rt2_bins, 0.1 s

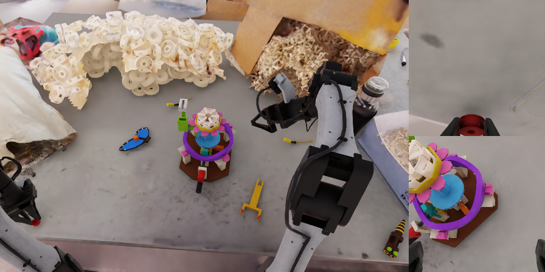R 459 -210 208, 30 66 -69, 73 -63 -28, 93. L 149 430 26, -24 -25 -94, 64 -76 4, 21. Camera -48 -95 761, 60 7 -80, 12 -99 0

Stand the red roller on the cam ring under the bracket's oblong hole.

0 128 128 128 128 128 128 14 141 114 132 120 109 107 230
